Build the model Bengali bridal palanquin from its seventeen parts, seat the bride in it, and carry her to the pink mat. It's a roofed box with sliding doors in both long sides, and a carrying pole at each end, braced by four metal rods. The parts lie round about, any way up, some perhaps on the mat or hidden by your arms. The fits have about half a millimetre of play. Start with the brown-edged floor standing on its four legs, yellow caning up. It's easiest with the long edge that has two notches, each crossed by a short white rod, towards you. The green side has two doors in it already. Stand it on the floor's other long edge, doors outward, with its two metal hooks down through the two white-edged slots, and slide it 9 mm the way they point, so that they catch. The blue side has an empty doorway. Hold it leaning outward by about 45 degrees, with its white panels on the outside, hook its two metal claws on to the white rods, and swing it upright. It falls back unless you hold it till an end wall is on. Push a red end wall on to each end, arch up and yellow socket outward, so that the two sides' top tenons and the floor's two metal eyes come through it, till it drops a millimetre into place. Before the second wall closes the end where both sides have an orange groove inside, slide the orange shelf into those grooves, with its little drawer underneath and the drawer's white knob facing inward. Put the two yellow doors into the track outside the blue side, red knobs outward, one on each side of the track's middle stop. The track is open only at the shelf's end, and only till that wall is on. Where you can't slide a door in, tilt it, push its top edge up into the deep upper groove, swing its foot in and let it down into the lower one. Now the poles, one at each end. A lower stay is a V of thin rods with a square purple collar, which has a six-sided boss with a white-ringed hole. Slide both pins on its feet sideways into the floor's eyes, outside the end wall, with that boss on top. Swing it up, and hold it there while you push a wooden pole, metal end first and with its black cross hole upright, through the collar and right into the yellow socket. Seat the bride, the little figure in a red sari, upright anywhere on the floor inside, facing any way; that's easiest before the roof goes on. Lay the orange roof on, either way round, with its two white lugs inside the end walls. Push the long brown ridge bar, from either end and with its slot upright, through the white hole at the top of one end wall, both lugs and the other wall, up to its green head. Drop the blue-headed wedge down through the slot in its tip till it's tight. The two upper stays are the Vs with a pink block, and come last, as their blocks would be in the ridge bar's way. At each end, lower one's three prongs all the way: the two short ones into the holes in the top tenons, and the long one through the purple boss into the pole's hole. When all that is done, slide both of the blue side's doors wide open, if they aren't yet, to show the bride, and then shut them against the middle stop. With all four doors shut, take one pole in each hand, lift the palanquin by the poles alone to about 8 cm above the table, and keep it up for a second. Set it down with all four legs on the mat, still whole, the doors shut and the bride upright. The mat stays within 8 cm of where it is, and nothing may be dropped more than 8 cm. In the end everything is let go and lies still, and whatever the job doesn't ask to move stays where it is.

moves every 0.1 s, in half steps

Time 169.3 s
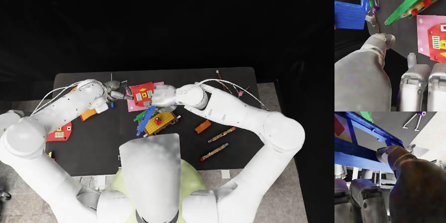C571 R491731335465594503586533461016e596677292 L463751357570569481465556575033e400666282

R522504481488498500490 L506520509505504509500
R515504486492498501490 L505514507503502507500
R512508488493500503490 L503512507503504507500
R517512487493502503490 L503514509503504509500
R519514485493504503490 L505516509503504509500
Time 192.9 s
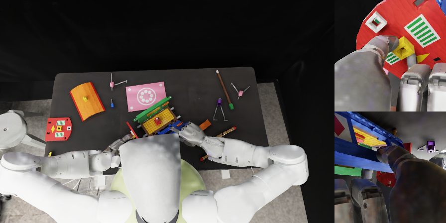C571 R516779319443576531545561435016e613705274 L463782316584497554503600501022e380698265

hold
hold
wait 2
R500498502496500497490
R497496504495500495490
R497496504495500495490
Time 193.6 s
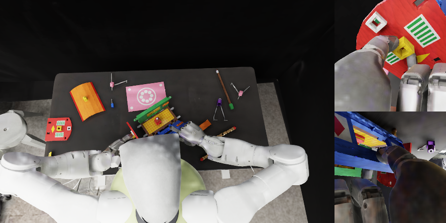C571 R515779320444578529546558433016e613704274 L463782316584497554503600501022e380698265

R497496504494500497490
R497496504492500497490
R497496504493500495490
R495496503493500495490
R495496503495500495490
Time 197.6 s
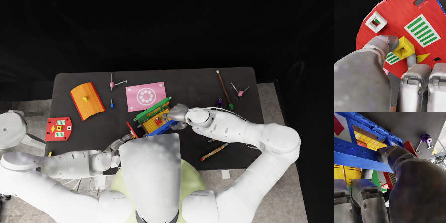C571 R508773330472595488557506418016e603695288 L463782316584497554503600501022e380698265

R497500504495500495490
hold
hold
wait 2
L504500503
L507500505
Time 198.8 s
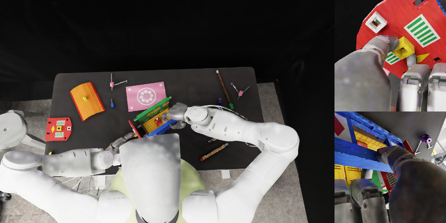C571 R508773330474596487557504418016e602694289 L465781318584498554502600501022e381698266

L504502501
L506500503
L506500503
L506500503
L505502505
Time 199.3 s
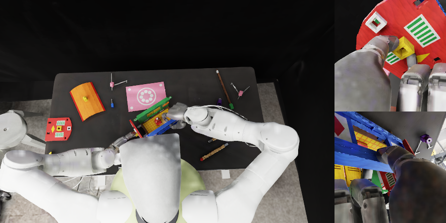C571 R508773330474596487557504418016e602694289 L467781319584498554502600500022e381699266

L505502505500500502490
L506500503e497506495
L506498503e497506493
hold
hold
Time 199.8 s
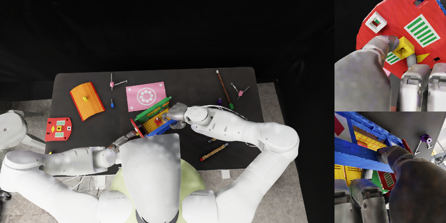C571 R508773330474596487557504418016e602694289 L467781320584499554501600501022e381700267

hold
hold
L502502500
L506502501
L506500501498500502490
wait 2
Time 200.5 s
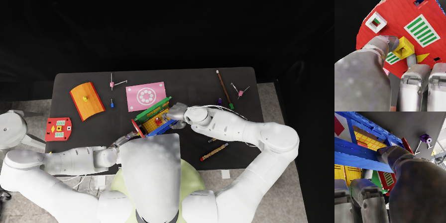C571 R508773330474596487557504418016e602694289 L468782320584500554500600499022e381700267

hold
hold
L504500503
L505500505
L503500505
hold
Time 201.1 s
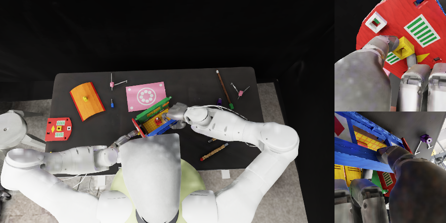C571 R508773330474596487557504418016e602694289 L469782321584500554500600499022e382700268

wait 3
L504502501
L506502503
L506500503
L506500503
L504500503
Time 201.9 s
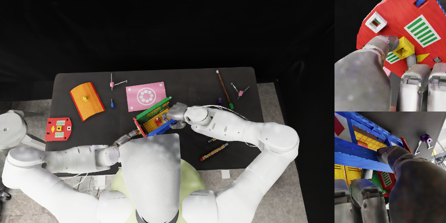C571 R508773330474596487557504418016e602694289 L470782322584500554500600499022e383701269

hold
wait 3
L504500501
L506500503
L506500503
hold
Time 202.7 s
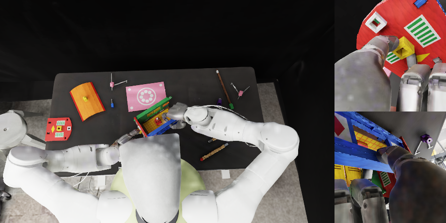C571 R508773330474596487557504418016e602694289 L471782322584500554500600499022e383701270

hold
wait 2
L504500503
L505500505
L506500503
hold
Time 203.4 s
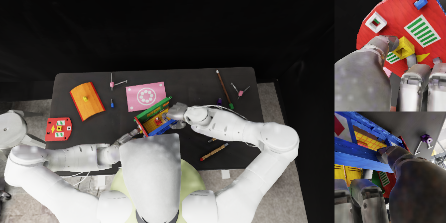C571 R508773330474596487557504418016e602694289 L472782323584500554500600499022e384701271

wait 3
L502500502
L503500505
L505500505
hold
hold
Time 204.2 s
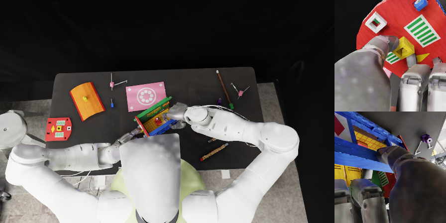C571 R508773330474596487557504418016e602694289 L473782323584500554500600499022e384701272

hold
hold
L502498502
L504498503
L504498503
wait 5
L502496500
L502496500
hold
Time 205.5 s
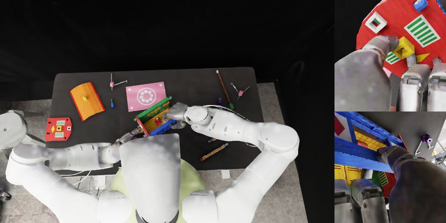C571 R508773330474596487557504418016e602694289 L473782324584501554500600499022e384701272

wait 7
L502498502
L502498502
L504498503
hold
hold
hold
hold
hold
hold
L502500500
hold
hold
hold
hold
hold
R500496498498500500516 L498500498500500500517
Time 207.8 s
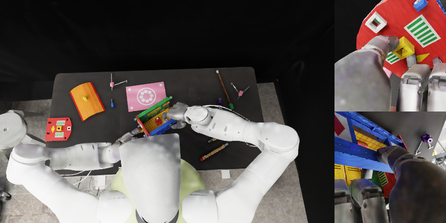C571 R508773330474596487557504418016e602694289 L473782324584501554500600499022e385702272

R500494498498500502516 L496500497500500500517
R500496500500500502512 L496500497500500500515
R500496502
hold
hold
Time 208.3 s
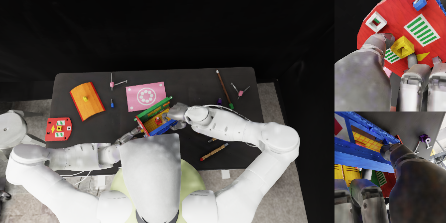C571 R508773330474596486557504418027e603694289 L473782324584500554500600499034e384701271

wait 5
R504488503 L493494495
R506478503 L484490489
R508474503 L478488488
R508474503 L478488488
R508476503 L479488490
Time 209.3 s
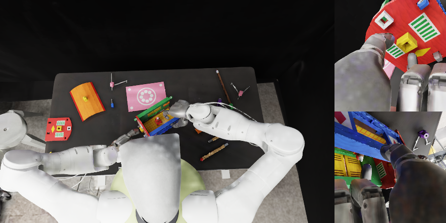C571 R510767331474596487557504418027e605691287 L469779321584501554500600499034e381699266

R534466504504502491509 L471466503504506491500
R560456507510504479509 L463442514509512481500
R552470507509504481515 L473454517509508485500
R532488502506504489512 L485472516506504491500
R526494501504504491506 L491476515505506493500
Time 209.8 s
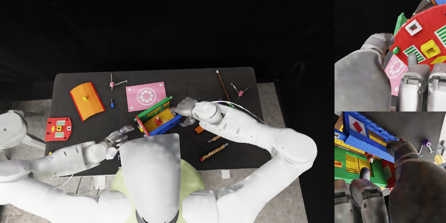C571 R520760332486599493555502416044e609687281 L463769323587488547512599504034e377695257

R528494501504502489500 L491476517505506493500
R528494501504502489500 L491476515506504491500
R528494501504504491500 L491478515506504491500
R520496502503502492500 L494484511503504494500
R520504502503502492500 L496484509503504494500
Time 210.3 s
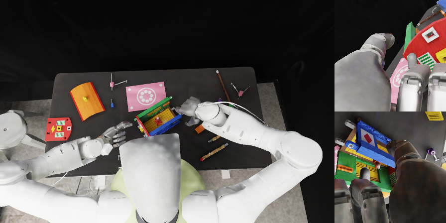C571 R527758333494600498553501415045e612685278 L461763327588480543519598508034e376695256

R524512500504502491500 L496482513505506495500
R526514501504502491500 L495480515505506495500
R526512501504502491500 L496480513505506495500
R526512501504504491500 L496480513507506495500
R524514500504504491500 L496480513507506493500
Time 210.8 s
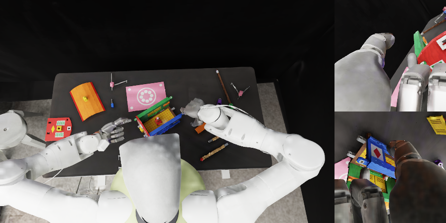C571 R533761333503600502551500414045e613686276 L460758330589473536525596512034e376694257

R524514500504502491500 L496482513505506495500
R520516500502502490500 L498486512504506499500
R518520501501502492500 L500490510506506499500
R518524501503500492500 L503492509506508501500
R518524499503502494500 L503492509506508501500
